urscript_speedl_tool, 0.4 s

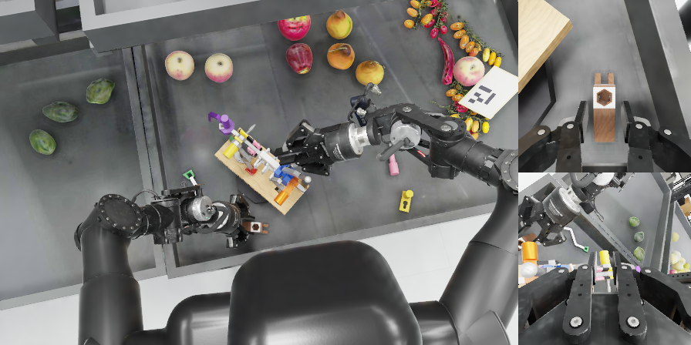R 50 967 264, -83 56 -6, -48 -65 59, 21. L -26 1251 152, 45 89 -3, -6 0 -100, 37. Camera 1314, 0 97 23, 100 0 0

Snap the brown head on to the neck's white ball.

speedl(in_tool([0.000, 0.000, 0.000, 0.00, 0.00, 0.00]), a=5) # right
rq_move(196) # right
speedl(in_tool([-0.001, 0.001, 0.037, 0.00, 0.00, -0.03]), a=5) # left
rq_move(144) # left
